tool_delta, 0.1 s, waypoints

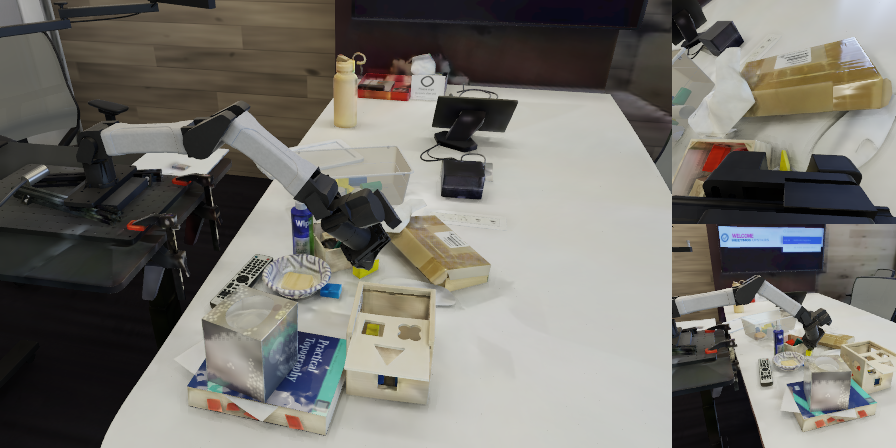R 65 698 1025, 56 70 45, 37 27 -89, 15. Camera 726, 0 50 87, 100 0 0

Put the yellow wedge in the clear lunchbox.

R507498494501499500485
